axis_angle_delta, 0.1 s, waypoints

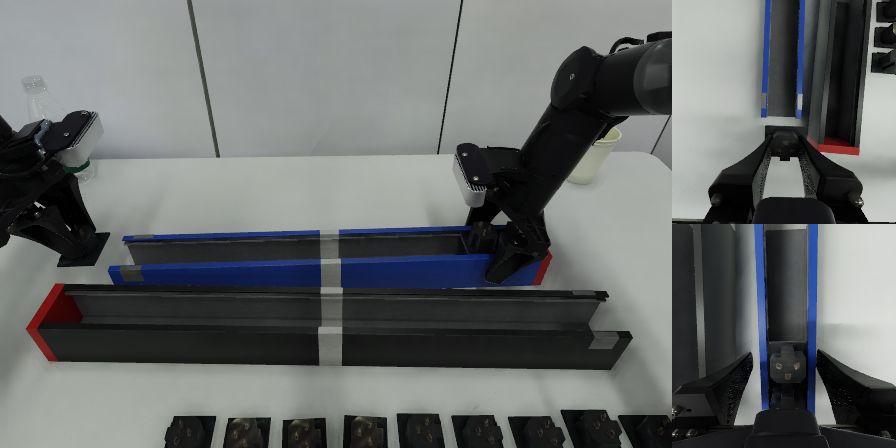R 423 -195 42, -3 29 -96, 100 3 -3, 82. L 402 292 85, 0 -33 -94, -100 -4 1, 32. Camera 8 -5 435, 76 -1 -65, -1 -100 0

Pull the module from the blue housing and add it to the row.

right position: 0.3 0.5 3.0; rotation: -0.17 -0.88 0.45 1.2; gripper: 8.1
left position: -14.1 -5.3 1.5; rotation: -0.27 0.96 0.01 0.7; gripper: 2.1
